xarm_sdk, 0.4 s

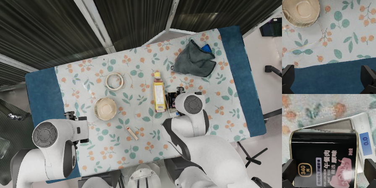R 404 -216 80, 9 0 -100, -99 6 -9, 85. L 328 250 300, -1 1 -100, -100 0 1, 85. Camera 353 -18 1321, 9 -1 -100, -11 -99 0
right.set_servo_cartesian([404.2, -216.0, 80.0, -174.7, 0.2, -93.2])
right.set_gripper_position(850)
left.set_servo_cartesian([328.1, 250.1, 300.2, 179.5, 0.3, -90.0])
left.set_gripper_position(849)

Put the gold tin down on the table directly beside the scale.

right.set_servo_cartesian([404.4, -213.9, 77.9, -173.3, 0.1, -93.6])
